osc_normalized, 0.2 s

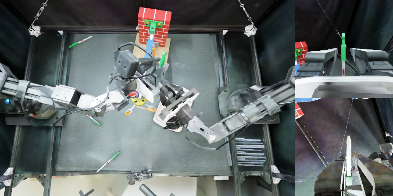R 15 -59 339, 76 63 -15, -54 74 39, 7. L 54 -58 402, 64 -75 -16, -71 -66 25, 24. Camera -165 -10 877, 23 -1 -97, -1 -100 1

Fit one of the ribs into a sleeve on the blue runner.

[0.000, -0.001, 0.000, -0.001, 0.001, 0.007, 1.00, -0.003, 0.000, 0.001, 0.000, 0.000, 0.000, 0.23]
